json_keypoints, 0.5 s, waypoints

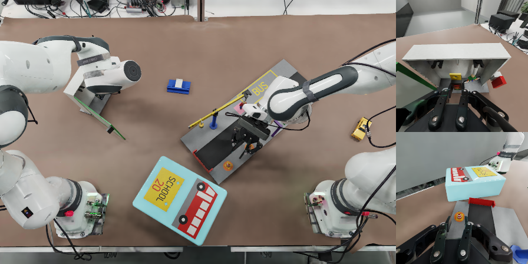R 173 -135 91, -61 47 -64, 61 79 0, 36. L 466 464 124, 25 65 -72, 92 -38 -3, 23. Camera -80 21 1045, 34 1 -94, 0 -100 -1
{"right": {"points": [246.5, -191.4, 167.9, 156.2, -157.5, 91.1, 190.6, -112.8, 91.2]}, "left": {"points": [436.6, 385.8, 210.2, 486.4, 455.9, 123.8, 446.3, 472.5, 125.0]}}

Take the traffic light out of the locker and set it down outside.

{"right": {"points": [246.4, -191.4, 167.9, 156.1, -157.4, 91.2, 190.3, -113.1, 91.1]}, "left": {"points": [438.1, 380.8, 212.6, 478.1, 455.9, 127.3, 459.5, 463.2, 127.4]}}
